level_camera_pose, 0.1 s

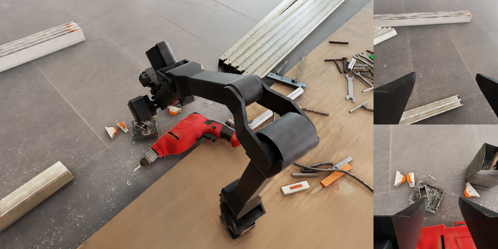R -92 540 468, -39 82 42, 81 8 59, 47. L -445 356 262, -34 64 69, 89 -1 46, 86. Camera 651, 0 81 59, 100 0 0
R477635367461582542581508559047 L389589316466564569589499546086

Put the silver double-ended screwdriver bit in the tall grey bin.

R485635376468584543590513542048
